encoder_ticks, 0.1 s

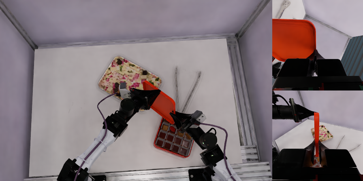R joints 25 46 23 25 -11 10, 276 -127 251, 80 60 5, 60 -78 -17, 13. L joints -40 91 69 7 4 -107, 365 -54 306, 70 -67 -25, 39 7 92, 2. Camera 32 60 1455, 29 -2 -96, -7 -100 0
2335,2568,2309,2334,1921,2166,13,1596,3079,2834,2131,2091,828,2

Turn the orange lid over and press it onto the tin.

2330,2569,2304,2343,1910,2124,0,1590,3060,2770,2220,2071,818,0
